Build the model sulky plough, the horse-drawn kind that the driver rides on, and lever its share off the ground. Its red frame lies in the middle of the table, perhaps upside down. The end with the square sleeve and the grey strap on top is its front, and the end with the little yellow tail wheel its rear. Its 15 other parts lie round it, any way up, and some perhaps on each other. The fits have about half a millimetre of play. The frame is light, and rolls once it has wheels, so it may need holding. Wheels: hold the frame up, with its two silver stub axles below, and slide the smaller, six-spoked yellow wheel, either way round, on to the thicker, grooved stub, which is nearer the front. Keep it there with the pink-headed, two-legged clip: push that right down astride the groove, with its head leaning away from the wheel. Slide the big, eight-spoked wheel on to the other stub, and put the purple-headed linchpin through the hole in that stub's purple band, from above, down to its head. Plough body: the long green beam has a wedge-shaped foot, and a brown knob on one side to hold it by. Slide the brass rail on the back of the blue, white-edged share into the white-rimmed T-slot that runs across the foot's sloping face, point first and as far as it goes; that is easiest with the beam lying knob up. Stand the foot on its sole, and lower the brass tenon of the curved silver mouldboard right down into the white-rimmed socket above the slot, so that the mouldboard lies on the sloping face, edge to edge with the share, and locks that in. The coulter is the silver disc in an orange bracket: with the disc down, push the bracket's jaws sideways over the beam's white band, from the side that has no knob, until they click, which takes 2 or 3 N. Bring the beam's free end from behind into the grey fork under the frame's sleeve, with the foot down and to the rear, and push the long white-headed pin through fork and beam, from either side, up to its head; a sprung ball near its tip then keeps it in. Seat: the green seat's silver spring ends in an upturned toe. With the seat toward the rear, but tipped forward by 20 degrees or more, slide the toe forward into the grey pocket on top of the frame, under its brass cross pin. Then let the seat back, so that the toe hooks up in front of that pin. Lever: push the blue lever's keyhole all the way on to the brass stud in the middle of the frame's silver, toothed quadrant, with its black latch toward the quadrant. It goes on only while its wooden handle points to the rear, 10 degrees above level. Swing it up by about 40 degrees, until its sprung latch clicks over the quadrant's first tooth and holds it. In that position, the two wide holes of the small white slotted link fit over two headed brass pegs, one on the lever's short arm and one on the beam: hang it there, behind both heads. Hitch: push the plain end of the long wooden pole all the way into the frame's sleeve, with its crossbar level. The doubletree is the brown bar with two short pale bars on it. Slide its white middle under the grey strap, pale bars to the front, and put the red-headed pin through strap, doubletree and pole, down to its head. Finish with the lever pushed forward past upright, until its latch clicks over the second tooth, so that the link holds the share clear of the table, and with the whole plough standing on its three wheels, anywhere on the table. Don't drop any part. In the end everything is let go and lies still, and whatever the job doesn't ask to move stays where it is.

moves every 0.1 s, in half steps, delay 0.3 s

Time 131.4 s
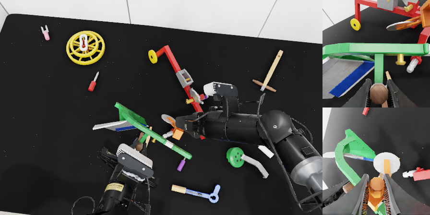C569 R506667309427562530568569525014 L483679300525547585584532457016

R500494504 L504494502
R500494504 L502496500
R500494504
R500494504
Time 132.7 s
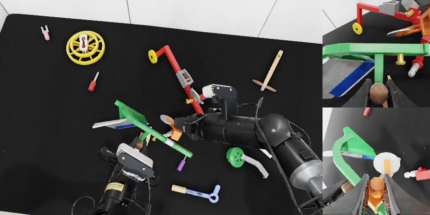C569 R505667309427561532568568525014 L483677301525545586584533458016

R498512500
R500512500
R498510500
R498510500
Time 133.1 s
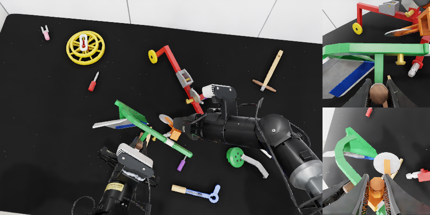C569 R504667309426560532567569526014 L483677301525545586584533458016

R500506498
hold
hold
hold
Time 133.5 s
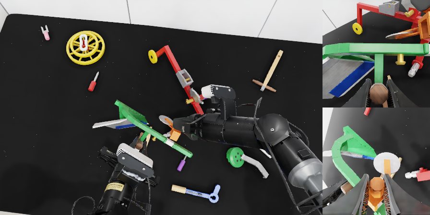C569 R504668309426560531567569526014 L483677301525545586584533458016

hold
hold
hold
hold
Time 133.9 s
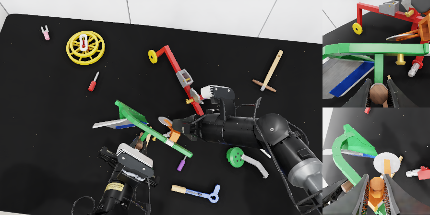C569 R504668308426560530567570526014 L483677301525545586584533458016

R500502500
R500504498
R498504496
R495506494
R497506494
R495508494
R495510494
R495510494
R496508496
R496508498
R496508500498502502490
R496508502494504505490
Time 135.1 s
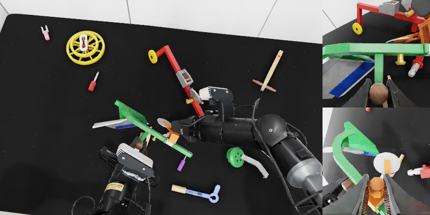C569 R503668308426560529567570526014 L483677301525545586584533458016

R498510502491506509490
R502510502489508513490
R502510500485508515490
R504510500486508517490
